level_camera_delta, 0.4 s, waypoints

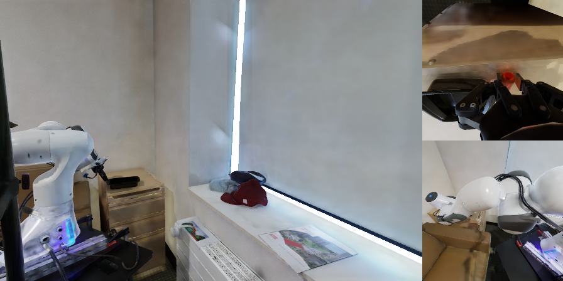R -764 520 1521, 32 87 38, -57 -15 81, 32. Camera 540, 0 13 99, 100 -2 0

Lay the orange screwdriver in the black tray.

R500490500500500500468
